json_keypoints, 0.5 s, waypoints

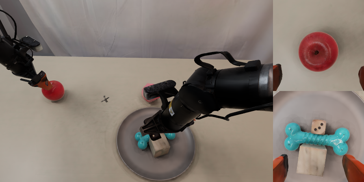R 227 -92 106, 26 13 -96, 42 -91 -1, 73. L 409 334 119, 27 -21 -94, -61 -79 0, 99. Camera -16 -11 499, 70 -1 -71, 1 -100 2
{"right": {"points": [195.5, -107.9, 220.5, 207.3, -49.5, 106.3, 246.2, -134.5, 105.1]}, "left": {"points": [376.5, 358.4, 231.5, 373.1, 286.3, 118.6, 445.8, 381.1, 119.0]}}

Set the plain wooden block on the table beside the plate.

{"right": {"points": [161.5, -109.8, 223.2, 173.8, -54.8, 108.0, 210.2, -137.3, 107.8]}, "left": {"points": [377.8, 358.4, 231.4, 372.6, 286.4, 118.4, 446.2, 380.8, 118.3]}}
